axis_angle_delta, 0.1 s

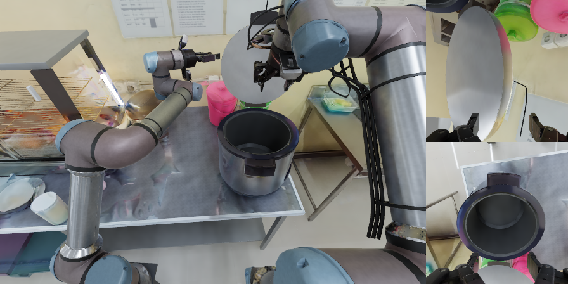R 463 -178 602, 37 -6 -93, 3 100 -5, 69. L 819 21 559, 55 -83 -11, 80 56 -22, 70. Camera -85 -9 916, 69 3 -72, 4 -100 0

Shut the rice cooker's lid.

right position: -0.4 0.4 0.7; rotation: 0.14 0.97 -0.19 0.1; gripper: 7.0
left position: 1.1 0.2 0.1; rotation: -0.61 -0.23 -0.76 0.5; gripper: 7.0
